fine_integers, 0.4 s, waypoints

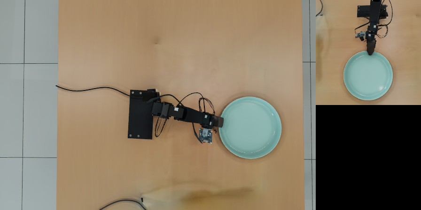R -33 -153 8, -12 -50 -86, 16 85 -51, 4. Camera 0 0 706, 2 3 -100, 0 -100 -3
-3338,-15281,769,-2808,-29419,8058,356

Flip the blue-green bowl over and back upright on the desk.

-2822,-15415,3069,-2523,-29604,7891,0
